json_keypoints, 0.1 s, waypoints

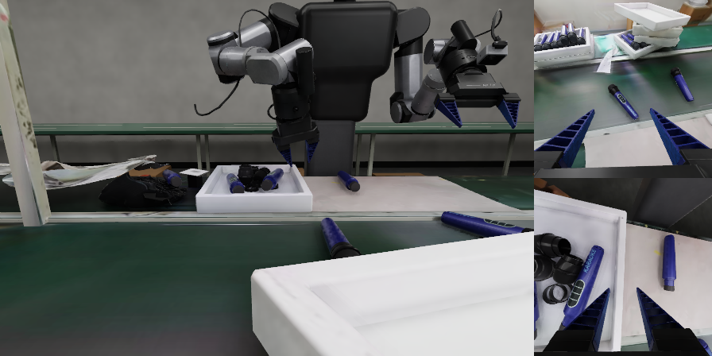R 270 -159 100, -48 14 -86, -12 97 22, 51. L 438 228 219, 79 -10 -60, -12 -99 1, 103. Camera 1073 -229 262, -97 -3 -26, -3 100 0
{"right": {"points": [328.3, -175.6, 203.9, 274.5, -193.4, 92.4, 265.8, -125.1, 108.0]}, "left": {"points": [342.8, 240.1, 291.2, 430.9, 166.9, 219.9, 445.3, 289.4, 218.7]}}

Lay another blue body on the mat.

{"right": {"points": [341.0, -212.4, 206.3, 286.6, -229.4, 94.9, 279.7, -160.4, 110.3]}}
